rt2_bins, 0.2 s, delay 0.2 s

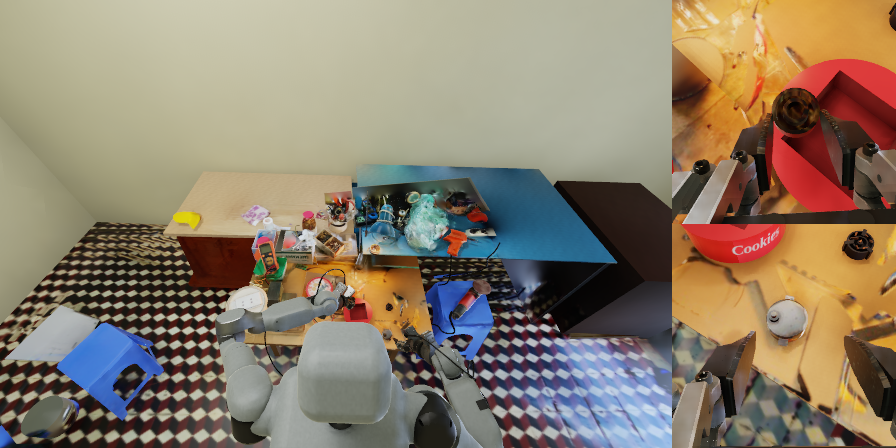R 360 -263 111, 56 33 -76, 52 -86 1, 60. L 529 -48 98, 46 -36 -82, -63 -78 -1, 30. Camera -114 9 1317, 69 2 -72, 4 -100 1

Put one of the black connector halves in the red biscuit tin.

0 135 132 116 123 135 135 103 127 118 121 128 128 128 255
